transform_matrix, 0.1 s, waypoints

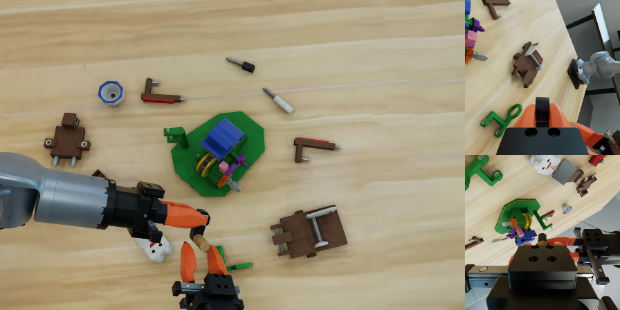R 184 46 171, 84 17 -51, 13 86 50, 31. L 232 47 168, -13 -86 -50, -47 -39 79, 13. Camera 138 1 756, 30 -2 -95, -8 -100 0
right matrix: -0.526 0.125 0.841 0.184 0.483 0.858 0.174 0.046 -0.700 0.498 -0.512 0.171; gripper: 0.031
left matrix: 0.874 -0.469 -0.128 0.232 -0.335 -0.390 -0.858 0.047 0.352 0.792 -0.498 0.168; gripper: 0.013

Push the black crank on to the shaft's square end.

right matrix: -0.521 0.122 0.845 0.188 0.488 0.854 0.178 0.047 -0.700 0.505 -0.505 0.168; gripper: 0.030
left matrix: 0.874 -0.469 -0.127 0.232 -0.334 -0.389 -0.858 0.047 0.353 0.792 -0.497 0.168; gripper: 0.000
